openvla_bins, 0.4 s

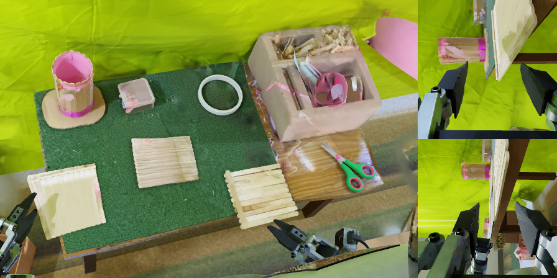R 123 160 937, -81 -57 12, -18 44 88, 36. L -293 112 852, 36 -72 59, -22 55 81, 54. Camera 867, 19 -45 -87

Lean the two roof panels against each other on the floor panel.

120 122 129 125 127 131 99 131 122 132 127 127 131 150
